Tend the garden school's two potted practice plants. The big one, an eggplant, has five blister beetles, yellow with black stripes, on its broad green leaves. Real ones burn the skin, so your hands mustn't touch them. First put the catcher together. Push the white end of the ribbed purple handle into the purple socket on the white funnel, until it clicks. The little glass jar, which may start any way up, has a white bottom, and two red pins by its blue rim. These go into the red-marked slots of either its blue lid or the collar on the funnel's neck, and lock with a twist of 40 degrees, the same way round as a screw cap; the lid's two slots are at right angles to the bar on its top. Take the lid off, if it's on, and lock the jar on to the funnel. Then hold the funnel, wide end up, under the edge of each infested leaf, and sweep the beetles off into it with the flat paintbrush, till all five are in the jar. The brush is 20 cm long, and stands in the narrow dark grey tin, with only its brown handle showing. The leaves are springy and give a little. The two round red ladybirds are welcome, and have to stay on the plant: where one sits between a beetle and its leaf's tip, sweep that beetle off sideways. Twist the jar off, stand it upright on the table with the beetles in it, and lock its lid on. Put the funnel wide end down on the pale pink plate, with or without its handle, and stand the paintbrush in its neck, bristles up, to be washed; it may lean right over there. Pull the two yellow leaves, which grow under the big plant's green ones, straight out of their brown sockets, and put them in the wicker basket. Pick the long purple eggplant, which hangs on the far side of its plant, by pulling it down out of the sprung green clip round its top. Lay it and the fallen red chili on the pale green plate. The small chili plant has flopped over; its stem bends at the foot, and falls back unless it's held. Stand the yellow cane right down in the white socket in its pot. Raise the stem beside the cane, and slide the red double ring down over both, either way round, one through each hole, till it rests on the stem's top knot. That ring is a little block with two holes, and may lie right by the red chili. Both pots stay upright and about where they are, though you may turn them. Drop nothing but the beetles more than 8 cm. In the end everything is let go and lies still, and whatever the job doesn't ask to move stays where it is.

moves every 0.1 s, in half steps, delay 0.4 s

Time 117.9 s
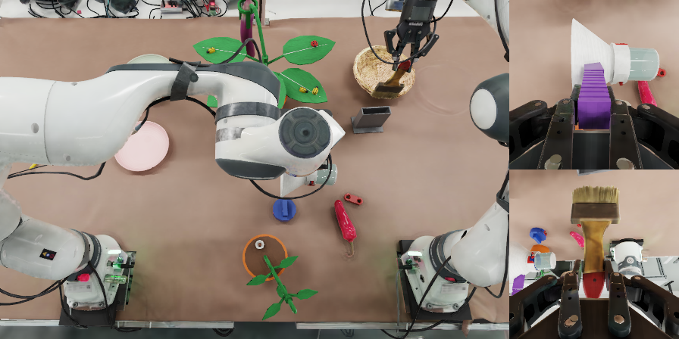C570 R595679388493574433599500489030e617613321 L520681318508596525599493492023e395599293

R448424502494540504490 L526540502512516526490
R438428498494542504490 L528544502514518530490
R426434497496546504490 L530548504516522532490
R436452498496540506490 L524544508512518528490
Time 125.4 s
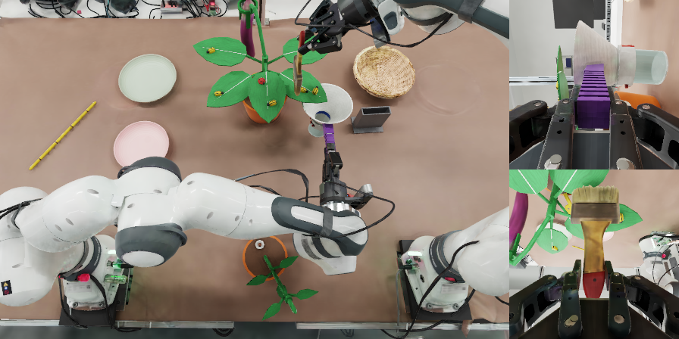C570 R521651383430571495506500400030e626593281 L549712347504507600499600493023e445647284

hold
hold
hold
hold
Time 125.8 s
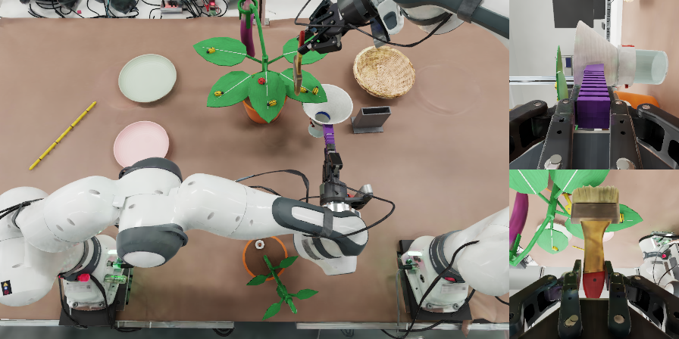C570 R521651384430571495506500400030e626593281 L549713346504507600500600493023e445648284

R500504500
R500510498
R498524498498500502490
R498536496
R498548494
R500556494500498502490
R502548496
R502540496
R504524498506498502490
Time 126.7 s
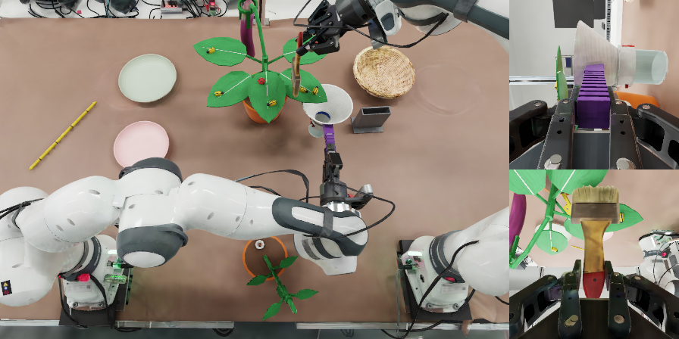C570 R520653384429570494506497400030e625593282 L549713346504507600500600493023e445648284

R504514498508498502490
R504508498508498502490
R506508498508498502490
R510508498508500500490
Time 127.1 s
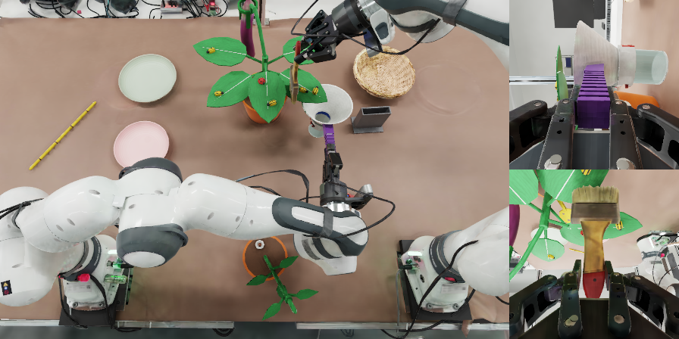C570 R520659383429570492506495400030e624593283 L549713346504507600500600493023e445648284

R514508500508500500490
R526508500508500500490
R536508498508498500490
R546508498508498500490
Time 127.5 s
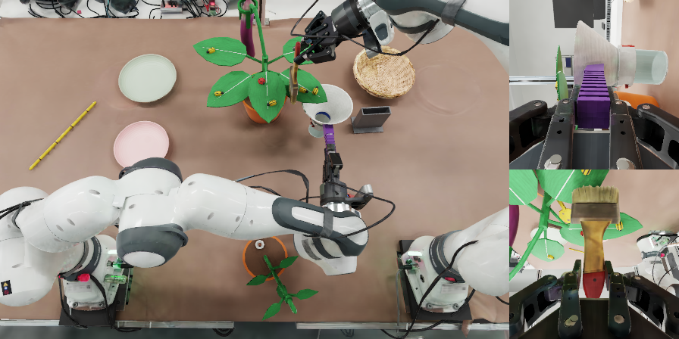C570 R520659383429569492506495400030e624593283 L549713346504507600500600493023e445648284

R554506494506498500490
R560504488506496500490
R562502482506496500490
R562500480506496500490
R562500478506496500490
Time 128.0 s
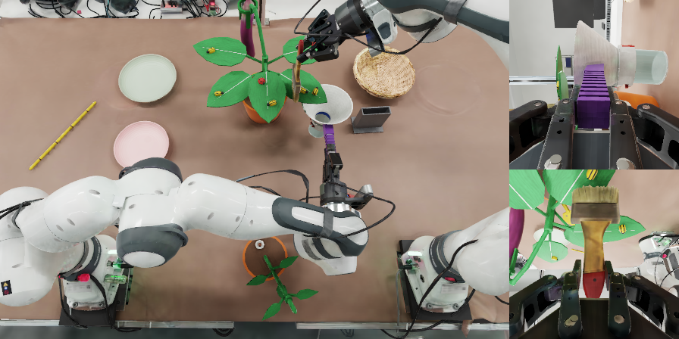C570 R522660385429570493505496400030e625593284 L549713346504507600500600493023e445648284

R562500476506496500490
R562502476506496500490
R562502476506496500490
R562502476506494500490
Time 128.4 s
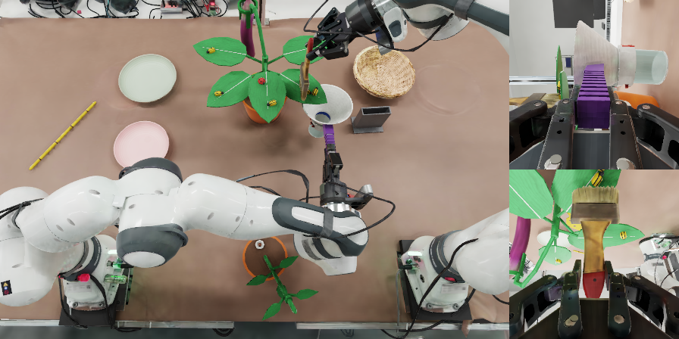C570 R529660387428569494505496400030e626593283 L549713346504507600500600493023e445648284

R562502476506494498490
R562502478506496498490
R562504478506496498490
R562504476506496498490
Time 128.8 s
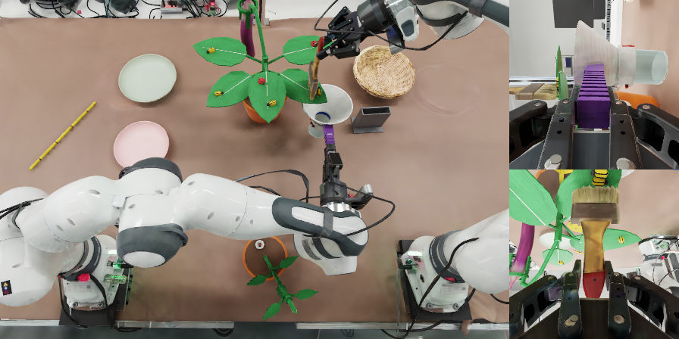C570 R535660387428569494505496400030e628593281 L549713346504507600500600493023e445648284

R562506474506494496490
R562506474506494496490
R554506474506494496490
R546506474508494496490
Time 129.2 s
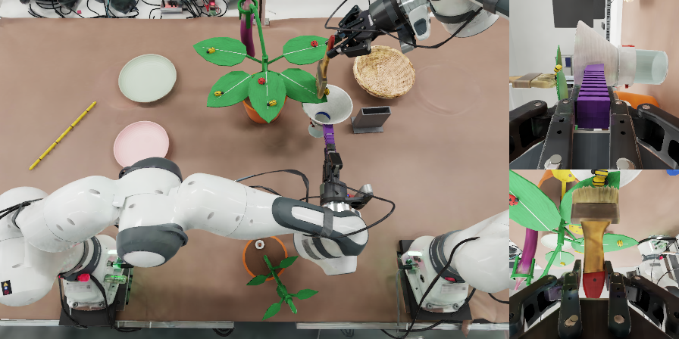C570 R541659388427568494504495400030e630592280 L549713346504507600500600493023e445648284

R536508474508494494490
R528508472508494494490
R524508472506494494490
R522508472506494494490
